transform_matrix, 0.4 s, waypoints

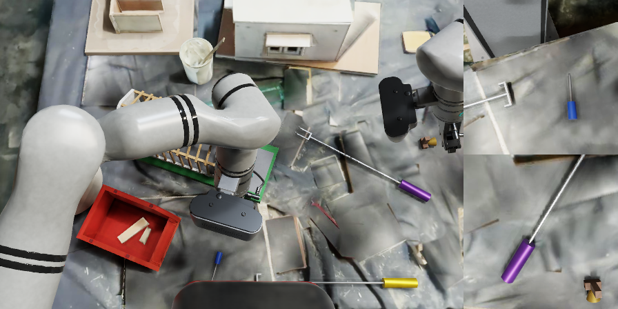R 394 -389 118, -1 -37 -93, 100 3 -2, 19. L 247 16 82, -25 7 -97, 29 96 0, 22. Camera 108 2 853, 32 1 -95, 0 -100 -1
right matrix: -0.032 0.999 -0.005 0.394 0.928 0.028 -0.372 -0.389 -0.371 -0.017 -0.928 0.118; gripper: 0.019
left matrix: -0.924 0.294 -0.246 0.247 0.285 0.956 0.071 0.016 0.256 -0.004 -0.967 0.082; gripper: 0.022

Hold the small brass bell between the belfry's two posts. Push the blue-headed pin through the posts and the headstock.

right matrix: -0.112 0.993 0.041 0.421 0.917 0.119 -0.381 -0.399 -0.383 -0.005 -0.924 0.118
left matrix: -0.924 0.292 -0.246 0.247 0.283 0.956 0.071 0.016 0.256 -0.004 -0.967 0.082
